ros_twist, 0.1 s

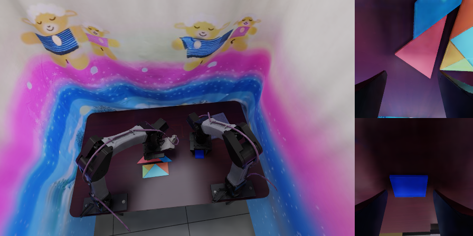R 213 -182 20, -1 -1 -100, -13 -99 1, 65. L 230 95 49, 2 -2 -100, -100 -6 -2, 72. Camera -162 -41 1000, 53 -3 -85, -10 -100 -2

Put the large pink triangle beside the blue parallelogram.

right_twist: {linear: {x: 0.000, y: 0.000, z: 0.000}, angular: {x: 0.00, y: 0.00, z: 0.00}}
right_gripper: {position: 0.066}
left_twist: {linear: {x: 0.072, y: 0.095, z: 0.027}, angular: {x: 0.05, y: 0.07, z: 0.66}}
left_gripper: {position: 0.064}
